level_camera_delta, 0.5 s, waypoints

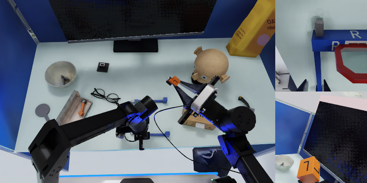R 114 507 292, -77 -18 61, 63 -33 70, 12. L 35 817 234, 27 96 -1, 0 1 100, 20. Camera 864, 0 89 46, 100 0 0

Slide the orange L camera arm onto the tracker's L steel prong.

R501500500500500500488 L506533503501499501499
